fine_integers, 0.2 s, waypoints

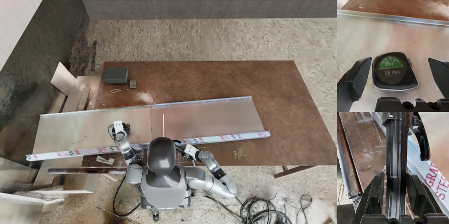R 176 -104 95, 33 73 -60, 92 -38 5, 27. L 347 304 76, 83 20 -52, 25 -97 2, 82. Camera -145 -18 1160, 49 1 -87, 3 -100 1
17628,-10356,9505,-20327,-13933,-10467,2717,34658,30392,7598,-26306,-3490,-14771,8180

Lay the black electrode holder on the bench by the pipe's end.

17993,-11575,10047,-19934,-15055,-10981,0,35015,29994,8222,-26129,-3600,-14479,8180
